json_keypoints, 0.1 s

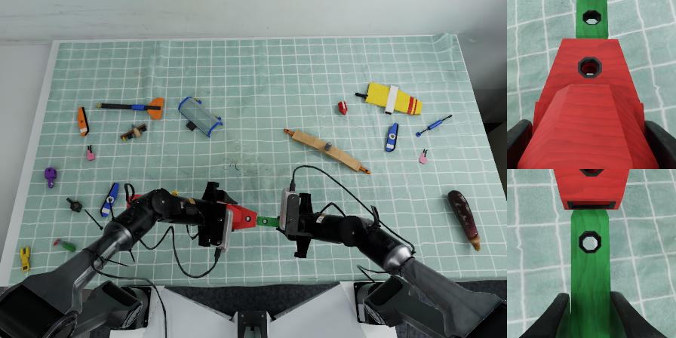R 176 -74 107, 24 59 -77, 97 -11 22, 21. L 192 52 118, 8 -61 -79, -97 14 -20, 58. Camera 6 0 928, 36 -1 -93, -2 -100 0
{"right": {"points": [147.1, -144.7, 199.4, 156.0, -72.0, 102.1, 196.1, -76.7, 111.0]}, "left": {"points": [182.6, 125.4, 212.5, 154.1, 57.7, 109.8, 229.7, 46.8, 125.7]}}

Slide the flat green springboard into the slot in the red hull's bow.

{"right": {"points": [147.7, -137.6, 201.0, 158.1, -64.7, 104.3, 195.7, -69.4, 112.5]}, "left": {"points": [182.6, 125.4, 212.5, 160.2, 56.9, 111.1, 223.5, 47.6, 124.4]}}
